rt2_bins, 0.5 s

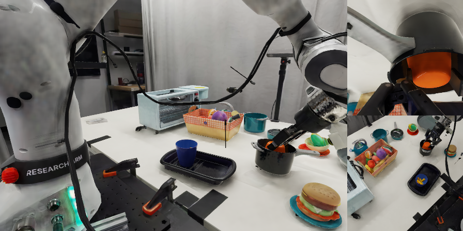R 571 -211 83, 4 61 -79, -98 16 7, 55. Camera -58 -401 351, 66 71 -26, 73 -69 -3

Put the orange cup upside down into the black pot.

0 128 128 127 128 128 128 57
